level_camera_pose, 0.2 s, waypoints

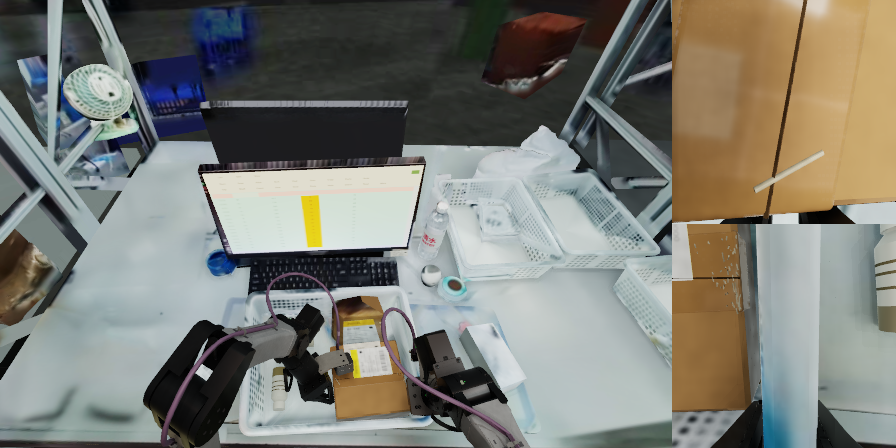R 189 776 222, -1 97 26, 100 0 6, 18. L -18 854 241, 48 81 -32, 28 -49 -83, 11. Camera 880, 0 73 68, 100 0 0
R547694306499597526600500506018 L496714310548581468528451417011

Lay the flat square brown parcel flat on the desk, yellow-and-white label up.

R546694305499596526600500505000 L499711312558576470523450417011
